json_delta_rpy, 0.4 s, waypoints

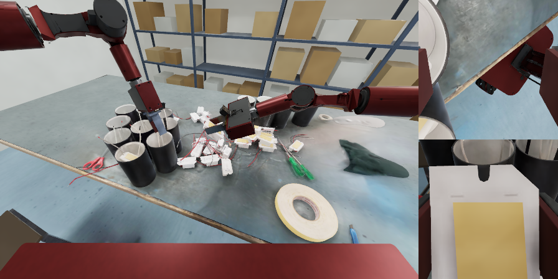R 500 -4 245, 12 88 -46, 99 -14 0, 42. L 479 171 247, -27 -30 -91, -71 -57 40, 53. Base. Head 0 42. Camera 92 1 548, 74 0 -67, 0 -100 1

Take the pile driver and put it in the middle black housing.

{"right": {"position": {"x": -3.0, "y": 6.3, "z": 6.4}, "rotation": {"roll": 1.5, "pitch": -0.1, "yaw": -0.7}, "grip": 0.00}, "left": {"position": {"x": 15.1, "y": -54.9, "z": 19.0}, "rotation": {"roll": -9.2, "pitch": 9.3, "yaw": 19.3}, "grip": 0.61}, "base": {"forward": 0.0, "left": 0.1, "turn_left": 0.0}, "head": {"pan": 0.0, "tilt": -0.1}}
